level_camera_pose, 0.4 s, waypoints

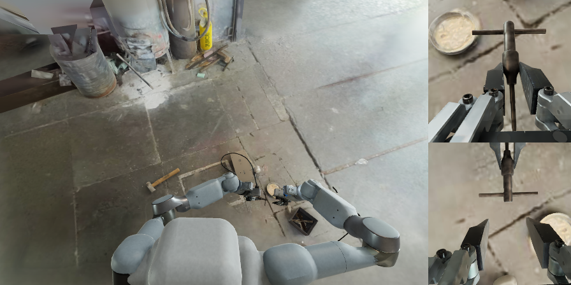R 339 1293 265, -37 93 5, 15 1 99, 41. L 259 1332 281, 63 77 -11, -17 0 -99, 17. Camera 1462, -1 90 44, 100 1 0
R585823316463593505515501599041 L565833320563577489483500401017

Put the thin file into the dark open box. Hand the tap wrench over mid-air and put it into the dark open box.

R576825318460591506515500599041 L565833320563577489483500401001
